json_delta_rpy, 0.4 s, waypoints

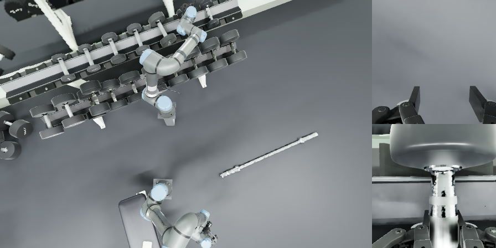R -155 -1056 789, 14 -46 -88, -91 -40 6, 30. L -388 653 381, -10 -14 -98, 58 80 -17, 62. Camera -195 158 2266, 1 -21 -98, -100 -3 0

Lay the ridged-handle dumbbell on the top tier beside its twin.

{"right": {"position": {"x": 0.4, "y": -0.6, "z": -5.6}, "rotation": {"roll": 0.5, "pitch": 0.0, "yaw": 0.0}, "grip": 0.71}, "left": {"position": {"x": 0.0, "y": -0.2, "z": 0.0}}}
